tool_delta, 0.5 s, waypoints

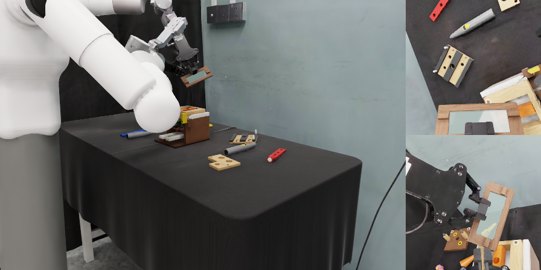R -84 82 1173, 42 23 88, 76 45 -48, 3. L -36 87 1255, 44 89 -15, -88 38 -29, 16. Camera 360, 0 26 97, 100 1 0

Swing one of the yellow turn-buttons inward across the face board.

R477562508539484455497 L507563505490475560484
